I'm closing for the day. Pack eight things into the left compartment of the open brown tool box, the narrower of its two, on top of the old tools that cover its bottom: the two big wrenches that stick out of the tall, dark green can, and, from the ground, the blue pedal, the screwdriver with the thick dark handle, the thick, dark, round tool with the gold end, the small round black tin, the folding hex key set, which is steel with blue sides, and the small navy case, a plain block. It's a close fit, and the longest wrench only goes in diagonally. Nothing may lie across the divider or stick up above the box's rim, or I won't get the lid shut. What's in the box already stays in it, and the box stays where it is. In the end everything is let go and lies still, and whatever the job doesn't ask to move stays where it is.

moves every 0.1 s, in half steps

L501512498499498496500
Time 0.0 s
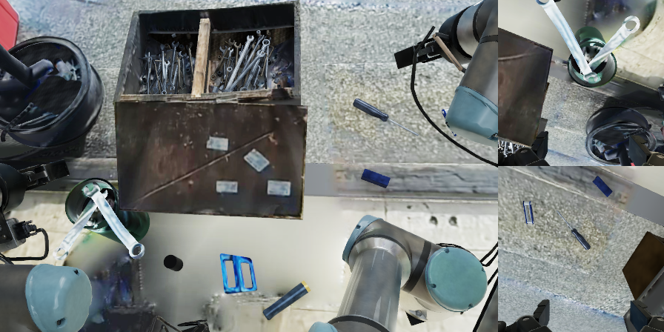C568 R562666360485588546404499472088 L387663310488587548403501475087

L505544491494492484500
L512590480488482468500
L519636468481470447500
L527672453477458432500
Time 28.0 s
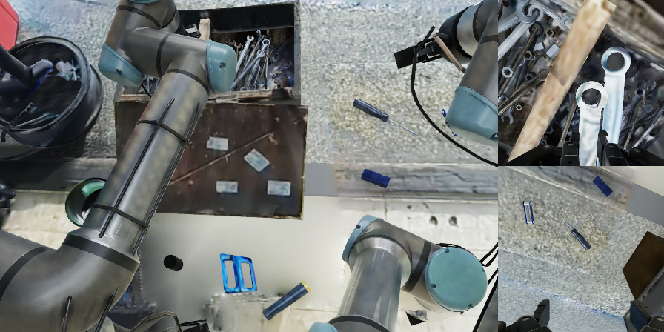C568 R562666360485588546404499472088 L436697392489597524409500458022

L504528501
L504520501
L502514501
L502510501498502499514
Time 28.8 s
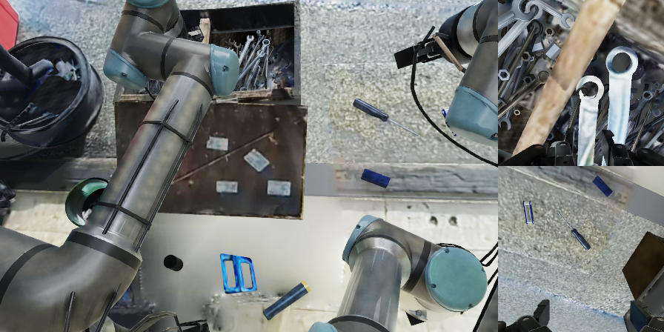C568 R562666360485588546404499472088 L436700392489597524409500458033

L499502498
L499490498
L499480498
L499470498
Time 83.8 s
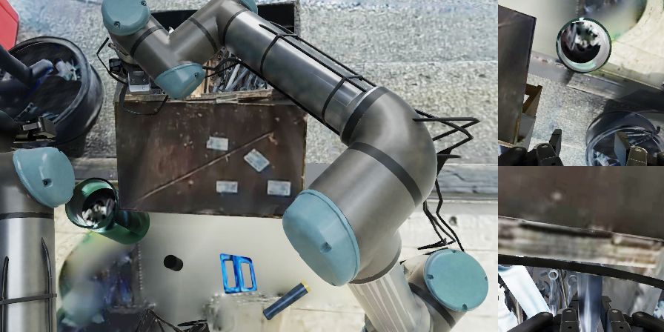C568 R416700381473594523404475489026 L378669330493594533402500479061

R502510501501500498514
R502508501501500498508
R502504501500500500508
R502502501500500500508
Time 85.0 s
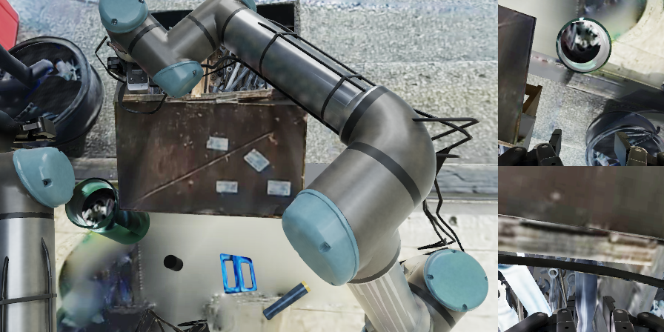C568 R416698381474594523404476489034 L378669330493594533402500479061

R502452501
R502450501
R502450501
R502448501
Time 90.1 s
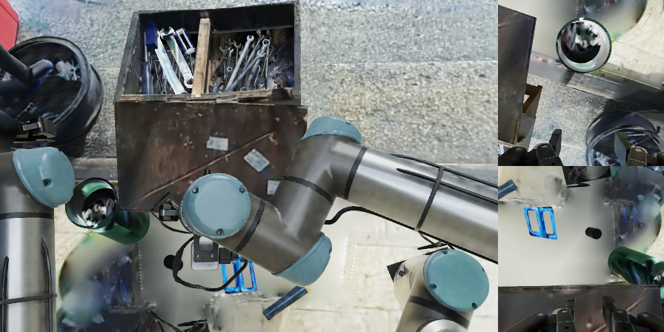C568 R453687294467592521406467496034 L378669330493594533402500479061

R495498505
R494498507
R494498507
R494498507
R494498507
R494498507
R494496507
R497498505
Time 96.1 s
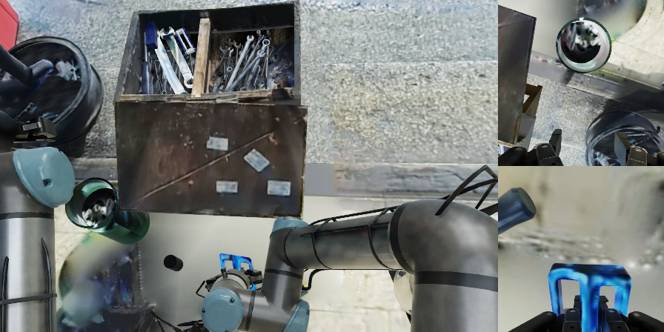C568 R462766276494594533401499486020 L378669330493594533402500479061

R502480501
R502472501
R499466502
R498464501
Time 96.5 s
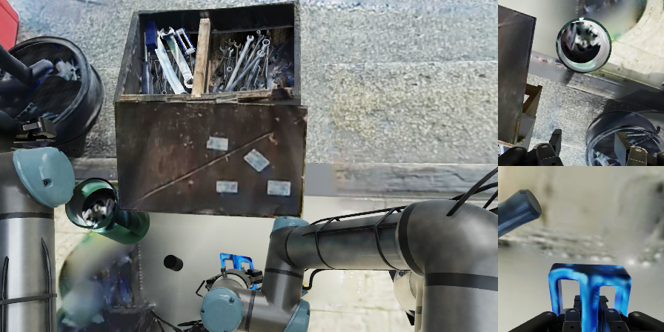C568 R463763276495594533401499486020 L378669330493594533402500479061

R498472501
R498480501
R498488501
R498494501
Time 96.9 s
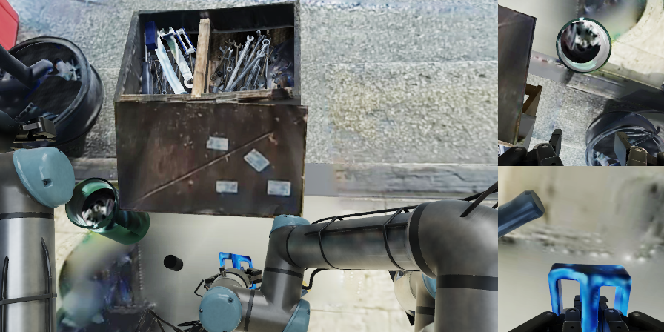C568 R462761276495594533401499486020 L378669330493594533402500479061

R498496501
hold
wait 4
R497488503498498499490
R492454508497490503490
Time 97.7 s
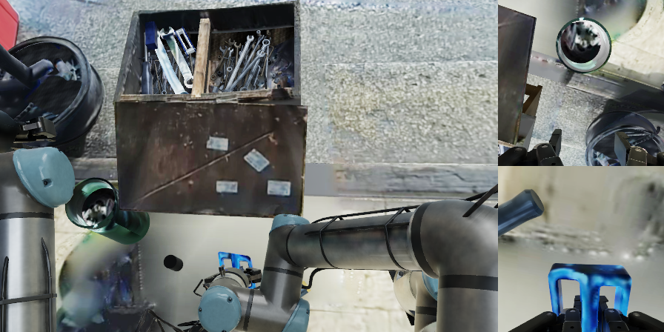C568 R462760276495594533401499486020 L378669330493594533402500479061

R487400517495478505490
R486340523493464511490
R492286529494452515490
R507250529497444518490
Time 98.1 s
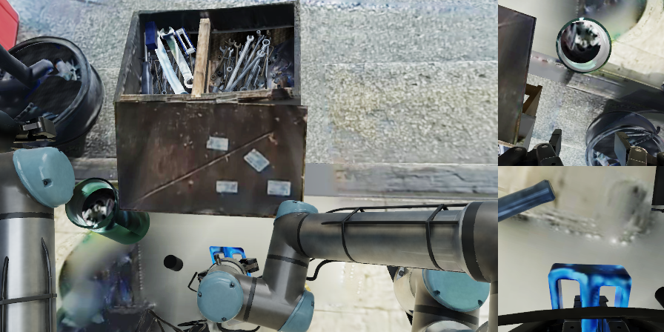C568 R460743279487595529404495473020 L378669330493594533402500479061

R513298522500454515490
R529292516502452517490
R541302509506454516490
R547312502508456517490
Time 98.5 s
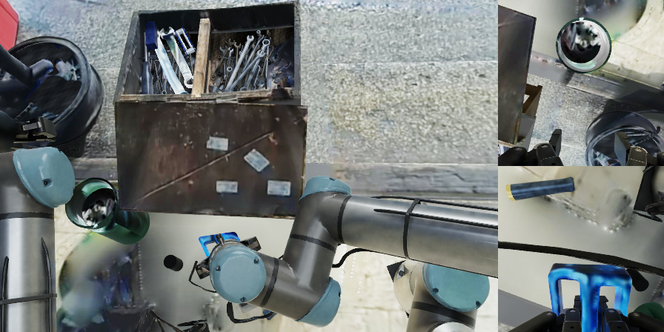C568 R462720281477594525411489456020 L378669330493594533402500479061

R544346499507464514490
R534394497506474510490
R521438497503484505490
R513468497501492502490
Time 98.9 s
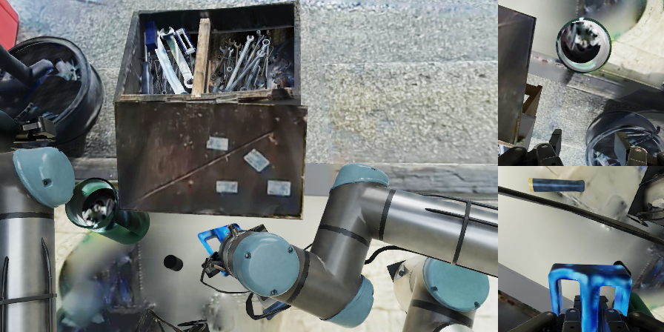C568 R467702281468592524419486443020 L378669330493594533402500479061

R506486500
R502494499
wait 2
R497496503
R486490513501496498490
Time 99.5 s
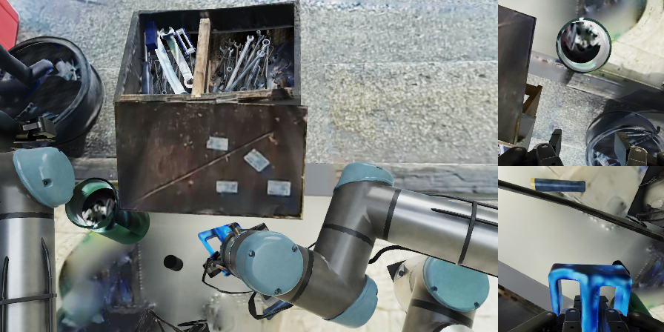C568 R467701281467591524419486443020 L378669330493594533402500479061

R471478530501490496490
R451466551502484492490
R432452575503478490490
R415442599503472488490
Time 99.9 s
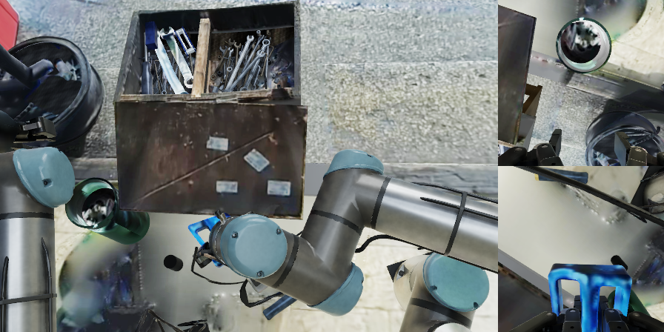C568 R462697287468592523423488438020 L378669330493594533402500479061

R400434626502468486490
R389428652502462486490
R383428680502458486490
R383428705502454486490
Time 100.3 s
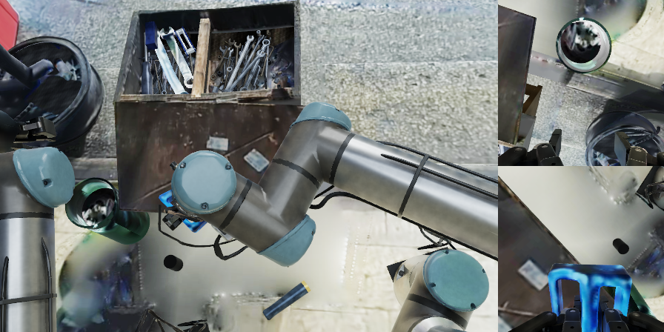C568 R449688304470594519432493427020 L378669330493594533402500479061

R385434728501450488490
R416452680500462492490
R423460695500460492490
R431466709502460494490
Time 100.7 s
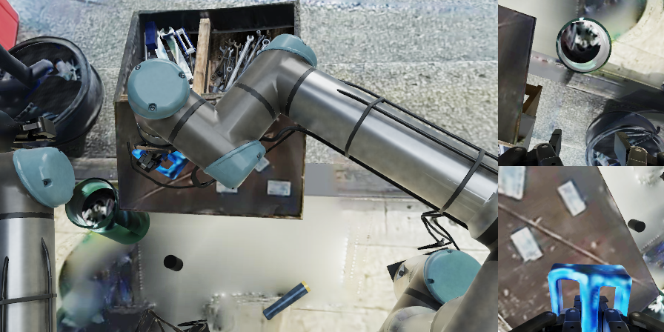C568 R437681328471595514446496416020 L378669330493594533402500479061

R438470738502454494490
R446478761501452496490
R463486706501462498490
R477494709500462500490
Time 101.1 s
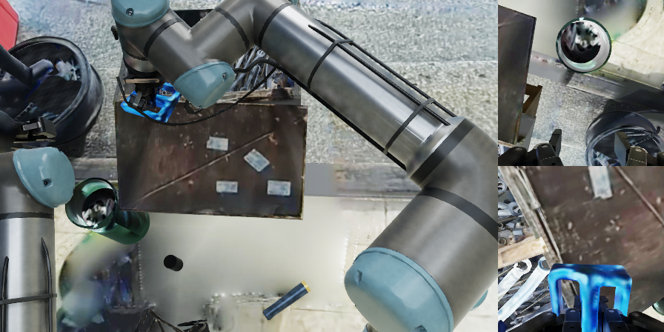C568 R431678356471595509463498407020 L378669330493594533402500479061

R489502710502462501490
R500508722501460502490
R512514727503460503490
R520518717503462503490
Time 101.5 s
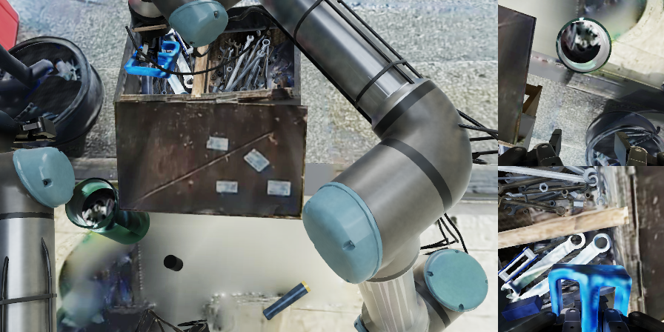C568 R430678382469595505478498402020 L378669330493594533402500479061

R528522696503466505490
R530522667503472505490
R528522634503476505490
R524518597503484503490
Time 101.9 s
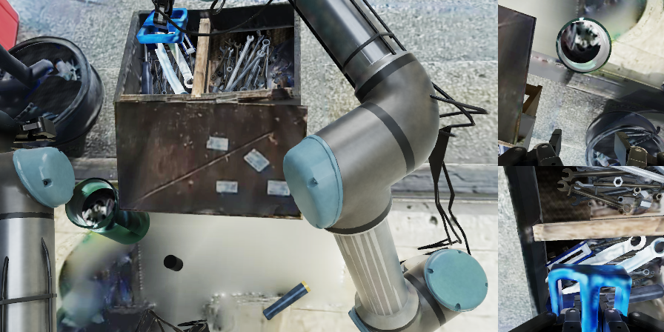C568 R433680403467594502491499400020 L378669330493594533402500479061

R517514560501490502490
R509510536502494501490
R506506518
R502506509
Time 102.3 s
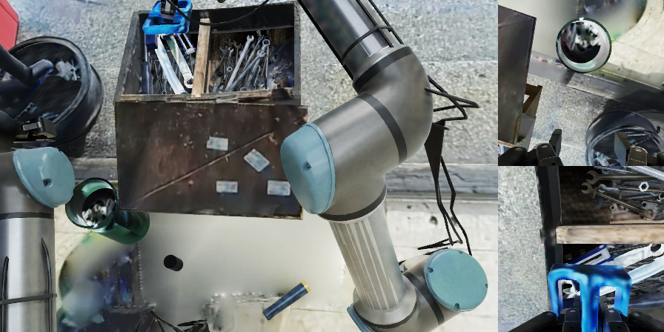C568 R435681409466594502494500400020 L378669330493594533402500479061

R501504504
R499504502
R499504502
R500504500
R500504500
R500504500
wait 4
R500514500
R500524500
R500534500
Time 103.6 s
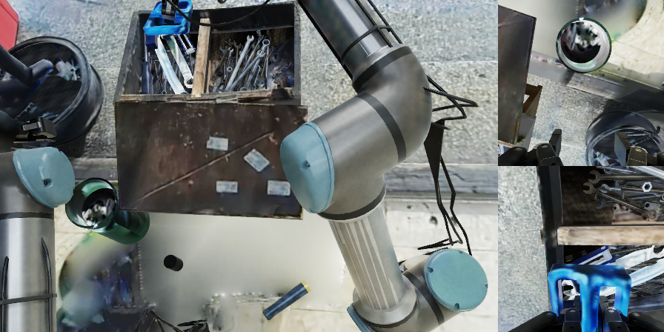C568 R435683409466594502494500400020 L378669330493594533402500479061

R500538500
R500540500
R500538500
R500540500
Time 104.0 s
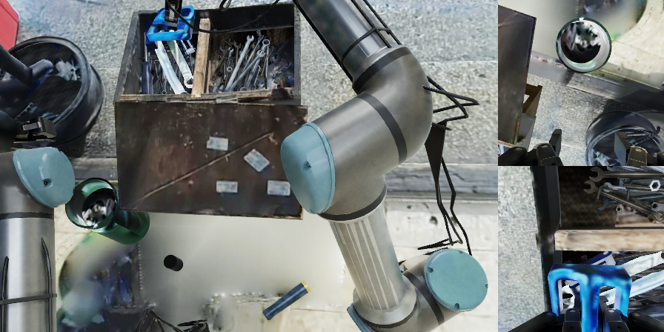C568 R434688409466594502494500400020 L378669330493594533402500479061

R502540501
R502536499
R502532499
R504526499
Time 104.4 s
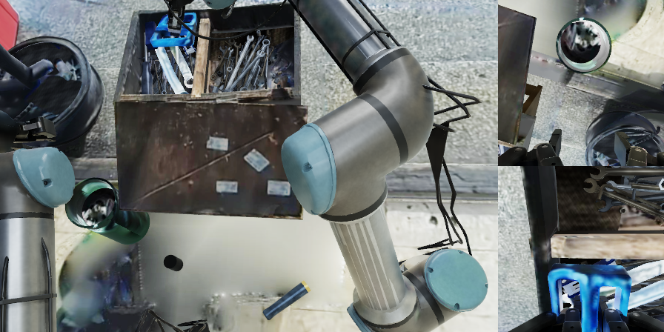C568 R435693409466594502495500400020 L378669330493594533402500479061

R504522501
R506520502
R506518502
R506512502
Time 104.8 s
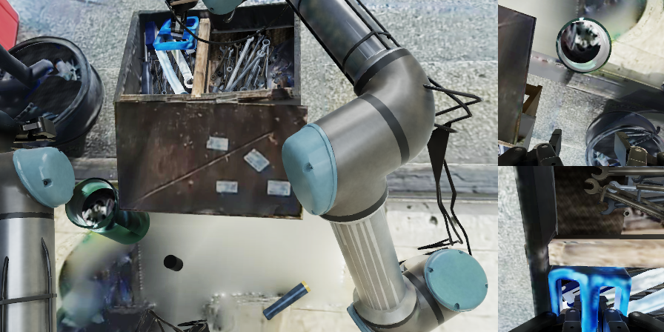C568 R435697409466594502495500400020 L378669330493594533402500479061

R504506501
R502502501500500500514
R502498501500500500509
R500496500500500500509
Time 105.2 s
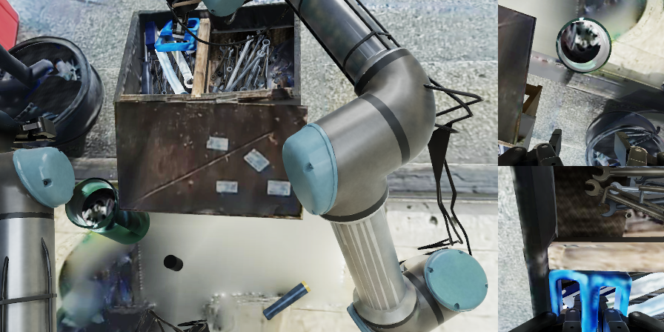C568 R435698410466594502495500400021 L378669330493594533402500479061

R500496500499500502509
R500496500499500502506
R500496500
R500486500
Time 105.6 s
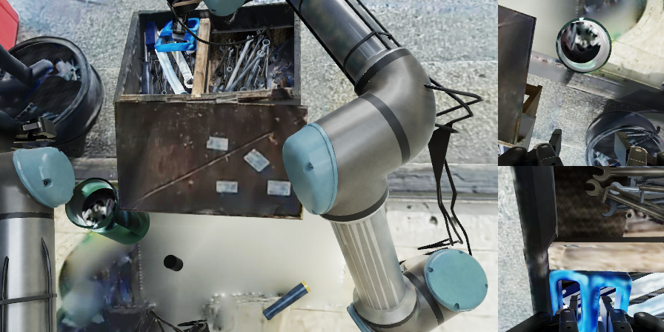C568 R435698410466594502495500400029 L378669330493594533402500479061

R500476500
R500464500
R500456500
R500452500
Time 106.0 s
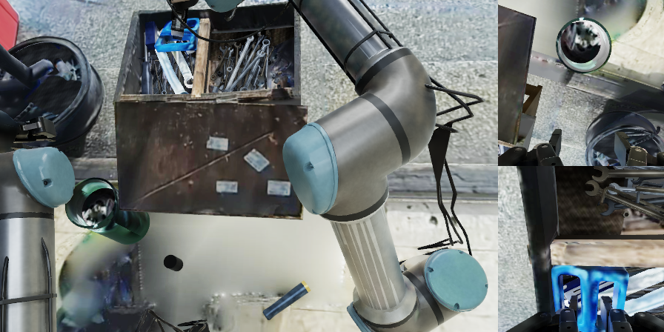C568 R435695410466594501495500400029 L378669330493594533402500479061

R500450500
R500450500500500500508
R500450500501500498508
R500452500501500498526
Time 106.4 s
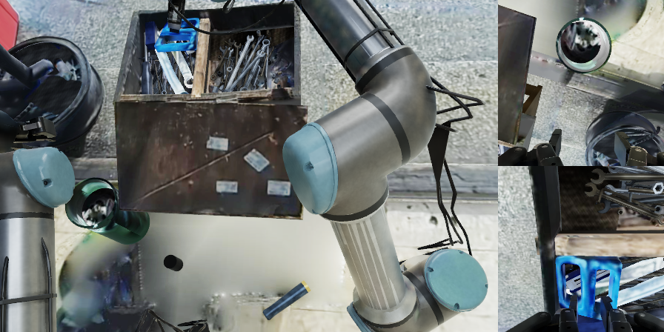C568 R436688410466594502495500400032 L378669330493594533402500479061

R500454500501500498526
R498466499500500500520
R498478499500500500518
R498488499500500500506
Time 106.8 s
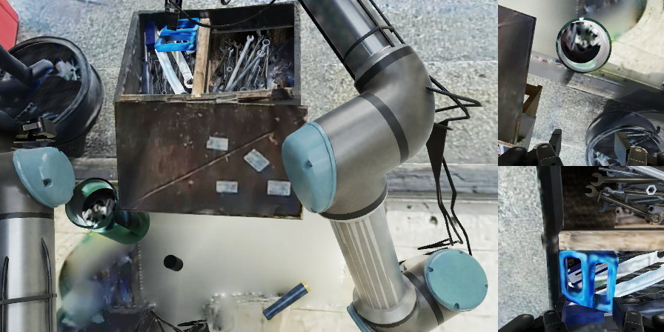C568 R436684410466594502495500400055 L378669330493594533402500479061

R498496499
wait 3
R496500491
R495496472498498499500
R492490438499496498500
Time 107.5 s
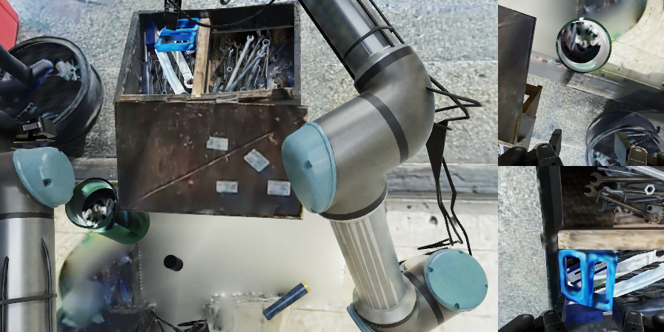C568 R435684409466594502495500400055 L378669330493594533402500479061

R491482396501492498500
R490476352501490496500
R495474312501486496500
R503478275501484496500
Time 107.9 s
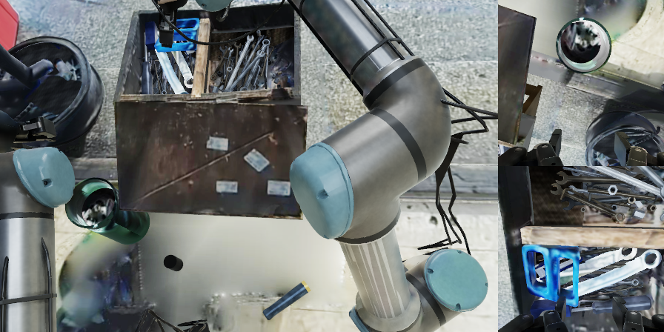C568 R434681393467594500499500400055 L378669330493594533402500479061

R515484243501482496500
R518490294501486496500
R531502276501484496500
R546514258502484494500
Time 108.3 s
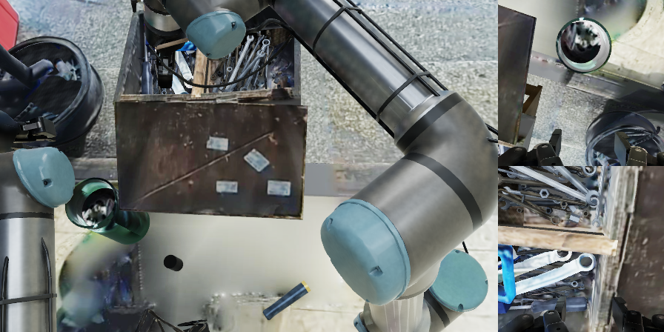C568 R436680366469595498505500400055 L378669330493594533402500479061

R567528226502480494500
R557526279503484497500
R575540267503482497500
R591554263503482497500
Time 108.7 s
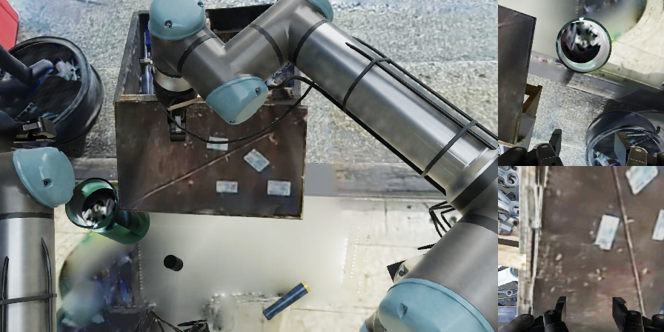C568 R443683336471596497513500401055 L378669330493594533402500479061

R575546313501486496500
R591560301501486496500
R604574298501484496500
R617588289503484495500
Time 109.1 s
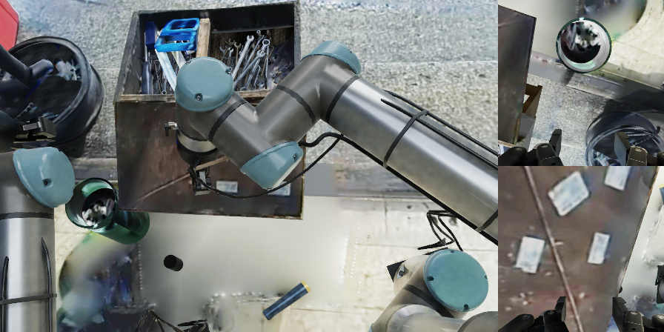C568 R454690312473596495519501402055 L378669330493594533402500479061

R596572335503486497500
R598578344503486497500
R596580360503488497500
R593580370503488497500
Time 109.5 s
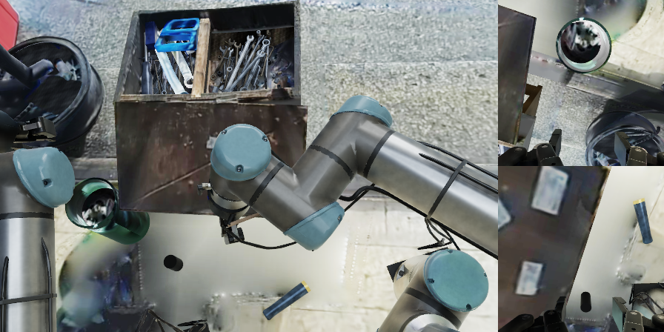C568 R466700292474597495525501403055 L378669330493594533402500479061

R584574388502490499500
R566558416501492498500
R544538445
R527522468
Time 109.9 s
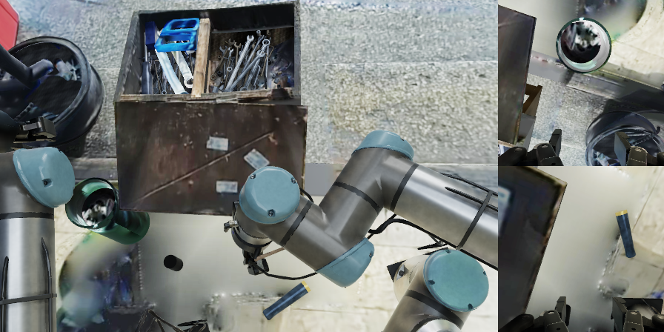C568 R475707281475597494528502404055 L378669330493594533402500479061

R515512483
R506506491
R503502495
hold
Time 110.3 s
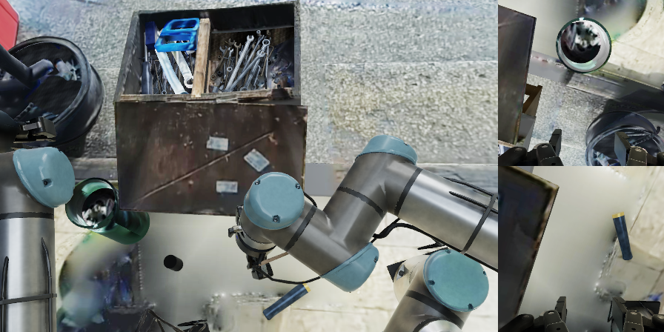C568 R476708279476597494529501404055 L378669330493594533402500479061

R504522493502496501500
R513580475501488498500
R531654446502478494500
R558724414502466492500
R554694423502470492500
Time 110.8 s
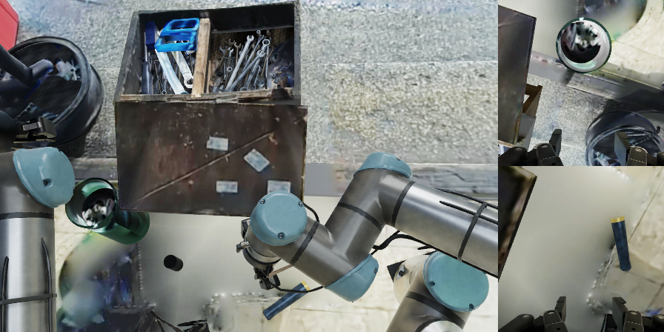C568 R479724274478597493536501407055 L378669330493594533402500479061

R579712407502466492500
R594700403500466492500
R592670413500472494500
R572622434500478494500
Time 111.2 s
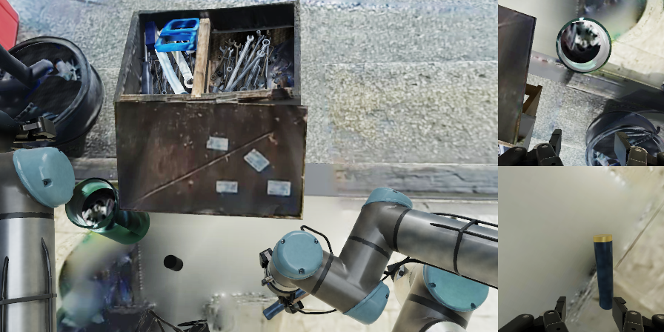C568 R488747263482598490548500412055 L378669330493594533402500479061

R546574459501486496500
R527540478501492498500
R513520489
R508510494
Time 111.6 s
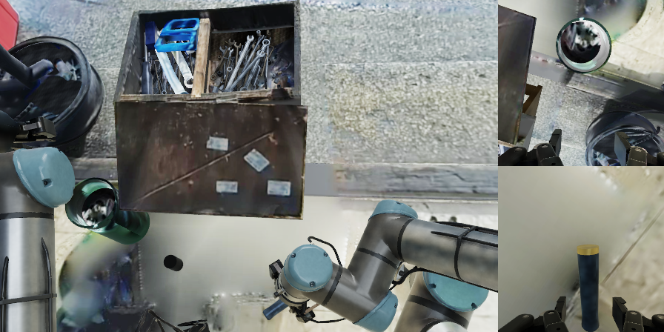C568 R492754260483598490552500415055 L378669330493594533402500479061

R503504497
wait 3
R501510498
R499522498
R497532497500502500500
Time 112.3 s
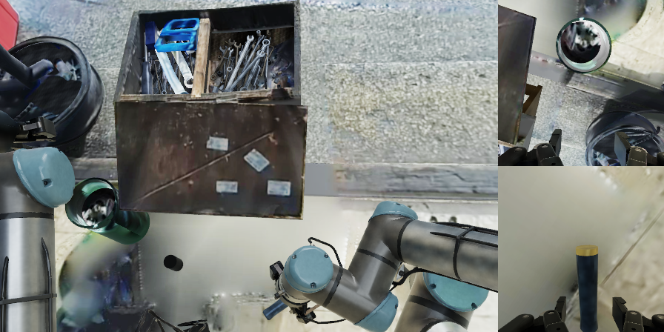C568 R492755259483598490552500415055 L378669330493594533402500479061

R495538497
R495540497
R495540497
R497534497
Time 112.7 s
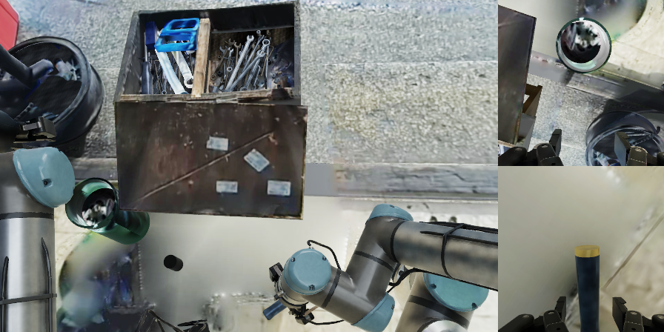C568 R492760259483598490552500414055 L378669330493594533402500479061

R497532497
R497530497
R497524497
R496522499
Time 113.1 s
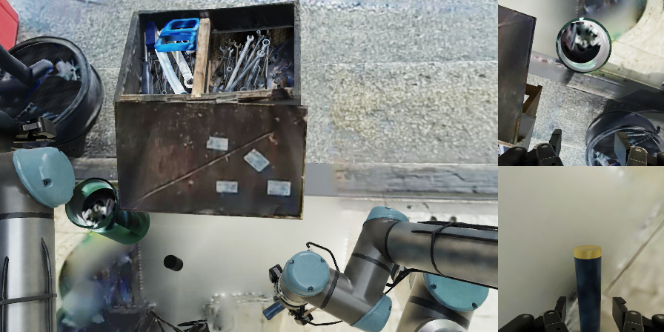C568 R491764258483598490552500414055 L378669330493594533402500479061

R496522499
R498518499500502500460
R498514499500502500460
R501510498500502500460
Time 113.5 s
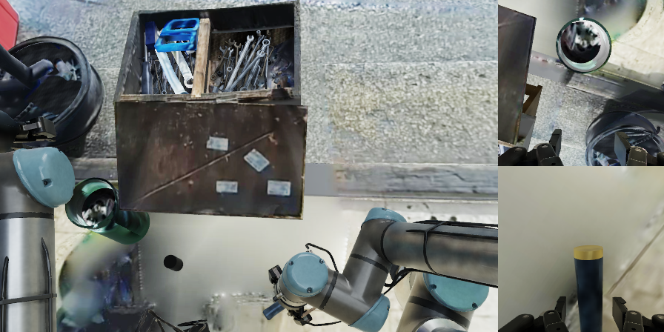C568 R491766258483598490551500414048 L378669330493594533402500479061

R501506498
R500504500500500500460
R500502500500500500471
R502502501500500500471
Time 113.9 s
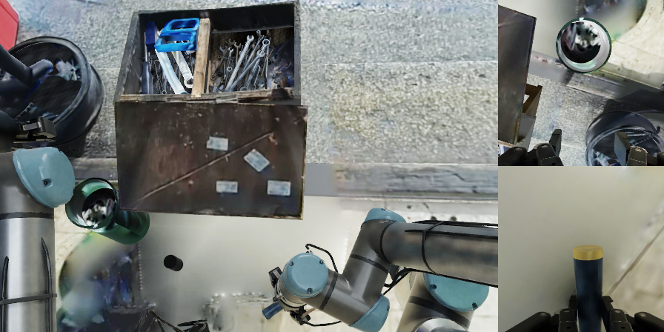C568 R491766258483598490551500414030 L378669330493594533402500479061

R502502499500500500471
R502494499
R502486499
R502478499
R500470500
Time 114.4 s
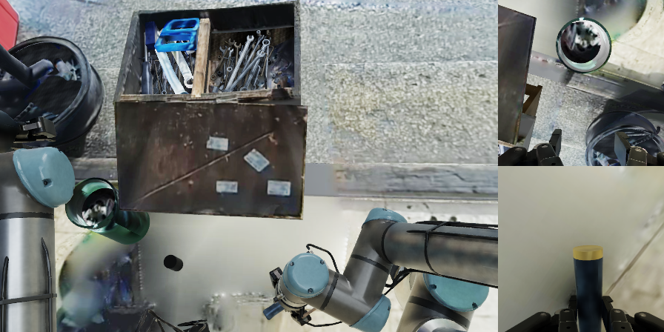C568 R491765258483598490551500414030 L378669330493594533402500479061

R499466502
R499466502
R499472502
R499480502
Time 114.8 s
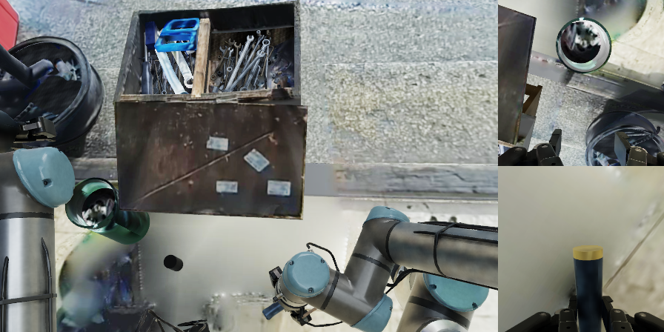C568 R491762258483598490551500414030 L378669330493594533402500479061

R498488501
R498494501
R498496501
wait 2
R491486510500506500490
R469454531500520500490
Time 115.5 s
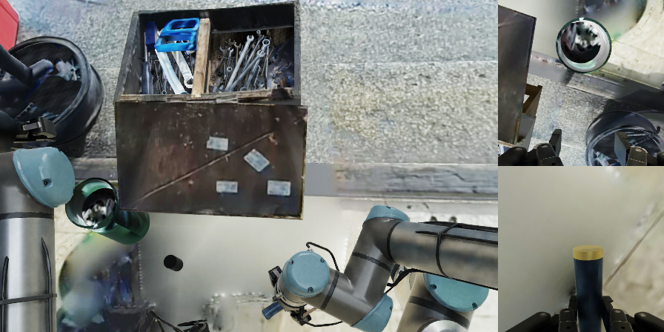C568 R491760258483598490551500414030 L378669330493594533402500479061

R443406559500538500490
R420350590500558500490
R412296611499576502490
R432326591499562502490
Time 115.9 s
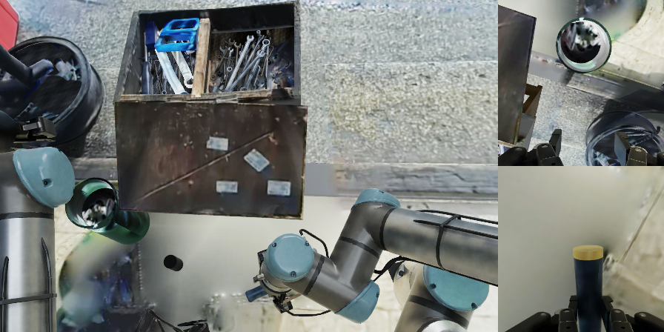C568 R484748266482598493536500407030 L378669330493594533402500479061

R444300593499568502490
R461292585499570504490
R475290576499568504490
R486320560501558504490
